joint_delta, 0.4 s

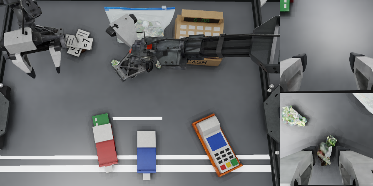R joints -17 33 2 -12 45 45, 170 5 21, 20 16 -97, 60 -80 -1, 25. L joints 49 0 35 -29 80 138, 106 242 133, -58 -12 -81, -21 98 1, 59. Camera -158 -16 826, 28 1 -96, 0 -100 -1

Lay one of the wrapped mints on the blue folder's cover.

R508465485510545492475 L500500500500500500501
